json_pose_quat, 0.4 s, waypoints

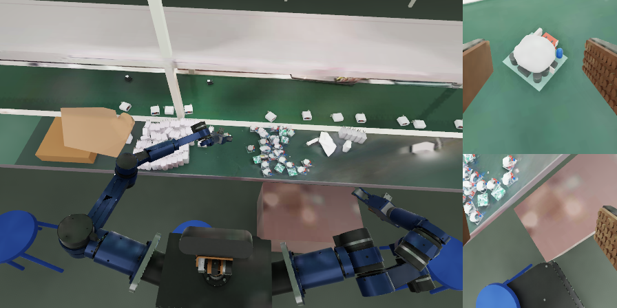R 237 -502 374, 56 1 -83, -52 -78 -36, 75. L 714 45 52, 66 -19 -73, -26 -97 1, 57. Camera -125 -29 1229, 52 2 -85, 7 -100 2
{"right": {"position": [0.237, -0.502, 0.374], "rotation": [0.101, -0.902, 0.317, -0.274], "gripper": 0.075}, "left": {"position": [0.714, 0.045, 0.052], "rotation": [0.056, 0.922, -0.120, 0.365], "gripper": 0.057}}

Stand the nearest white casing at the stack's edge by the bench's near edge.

{"left": {"position": [0.642, 0.151, 0.096], "rotation": [0.021, 0.956, -0.041, 0.289], "gripper": 0.068}}
